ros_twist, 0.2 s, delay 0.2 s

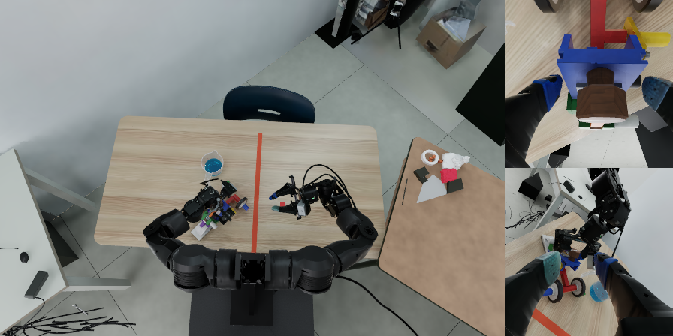R 227 -66 252, -23 97 -8, 71 22 66, 32. L 243 142 81, 2 -3 -100, -70 -71 1, 78. Camera -41 -6 1324, 35 1 -94, 2 -100 -1

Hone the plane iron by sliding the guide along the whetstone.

right_twist: {linear: {x: 0.000, y: 0.000, z: 0.000}, angular: {x: 0.00, y: 0.00, z: 0.00}}
right_gripper: {position: 0.033}
left_twist: {linear: {x: -0.007, y: 0.003, z: 0.108}, angular: {x: 0.01, y: 0.00, z: -0.02}}
left_gripper: {position: 0.079}
